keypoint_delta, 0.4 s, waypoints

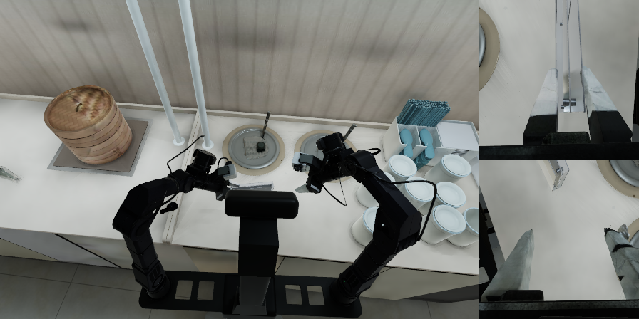R 200 759 417, -48 85 24, 35 -6 93, 66. L -11 845 428, 82 57 8, 12 -4 -99, 22. Camera 1021, 0 84 55, 100 0 0

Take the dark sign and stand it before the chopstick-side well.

R462505520515499461477509462 L529490520499493486513490442
